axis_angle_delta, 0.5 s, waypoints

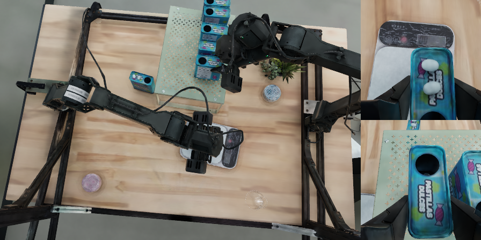R 101 -63 246, 5 63 -78, 100 -8 0, 36. L -127 -69 115, -2 -49 -87, -100 6 -1, 35. Camera -238 21 1010, 21 1 -98, 8 -100 1

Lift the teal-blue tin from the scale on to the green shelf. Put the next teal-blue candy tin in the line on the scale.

right position: 0.0 0.0 -0.7; rotation: 0.62 -0.19 0.76 0.3; gripper: 4.8
left position: 0.0 -0.1 -0.7; rotation: -0.81 -0.49 -0.33 0.2; gripper: 5.4
